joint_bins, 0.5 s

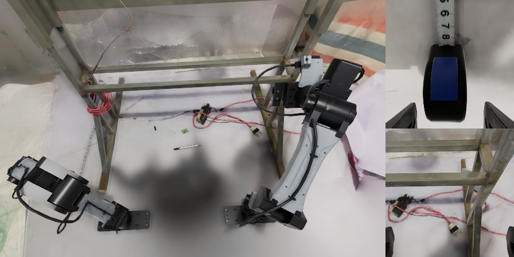R joints -31 76 113 -76 -25 -19, 285 -339 439, 82 0 -57, 0 -100 0, 98. L joints 63 95 59 -62 -14 65, 74 487 64, -27 -2 -96, -5 -100 3, 57. Camera -138 -32 927, 52 -1 -85, -4 -100 -2

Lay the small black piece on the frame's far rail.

128 128 128 128 128 128 255 96 99 116 116 149 92 124
